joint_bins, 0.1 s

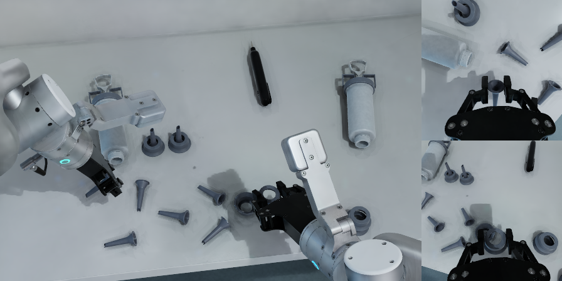R joints 48 38 -72 -104 78 22 -44, 538 -57 79, 79 30 -53, 35 -94 0, 31. L joints -101 25 131 -61 -73 33 -34, 599 181 57, 28 -22 -94, -86 -49 -14, 20. Camera 110 57 802, 59 -4 -81, -6 -100 0

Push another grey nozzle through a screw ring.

132 127 130 126 132 134 127 70 128 139 122 112 160 109 135 0
